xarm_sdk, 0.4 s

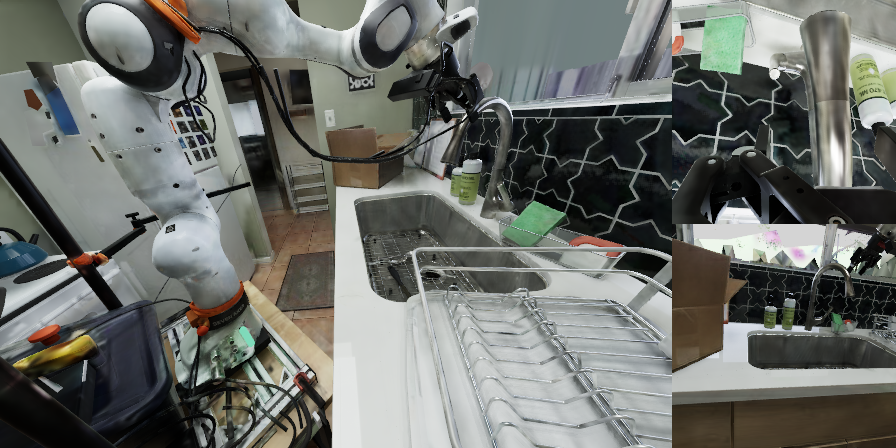R 600 -344 587, 52 -25 -82, 45 89 1, 78. Camera -50 -553 627, 59 68 -43, 70 -70 -13
arm.set_servo_cartesian([599.9, -343.8, 587.3, 179.2, 35.4, 152.5])
arm.set_gripper_position(757)

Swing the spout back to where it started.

arm.set_servo_cartesian([639.0, -343.1, 537.8, 180.2, 35.7, 152.0])
arm.set_gripper_position(739)
